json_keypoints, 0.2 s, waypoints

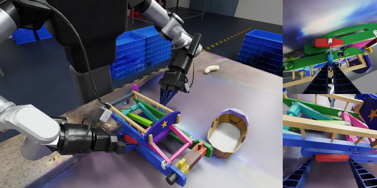R 388 -105 42, 15 87 -48, 94 3 34, 86. L 370 84 98, 26 -70 -67, 94 3 34, 12. Camera 720 -321 550, -61 51 -60, 64 77 0
{"right": {"points": [369.9, -209.4, 99.6, 338.1, -106.9, 24.2, 437.5, -104.0, 60.5]}, "left": {"points": [339.1, 168.0, 178.3, 385.6, 84.9, 103.5, 355.3, 84.0, 92.6]}}

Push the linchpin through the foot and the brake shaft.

{"right": {"points": [369.8, -209.4, 99.5, 357.1, -106.4, 31.1, 418.1, -104.6, 53.4]}, "left": {"points": [340.3, 167.5, 175.7, 381.1, 84.3, 98.8, 362.3, 83.8, 92.0]}}
